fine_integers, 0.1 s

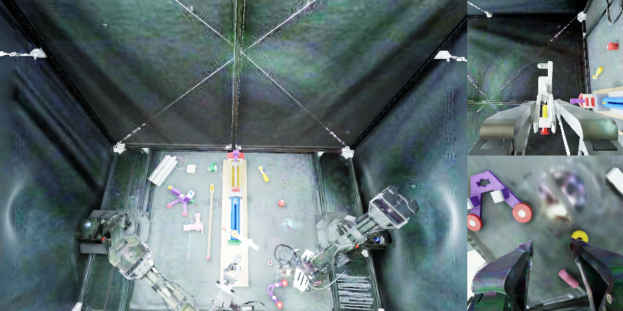R -162 -266 62, -15 15 -98, 85 -48 -20, 40. L -123 -18 289, 87 -49 -1, 0 1 -100, 21. Camera -208 17 1216, 45 -1 -89, 2 -100 2
-16246,-26566,6240,-25345,-14761,768,4004,-12286,-1782,28874,-9241,15789,-15653,2142

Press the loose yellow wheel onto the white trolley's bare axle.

-16070,-27138,6230,-25865,-14914,632,4052,-12287,-1787,28856,-9242,15778,-15644,0
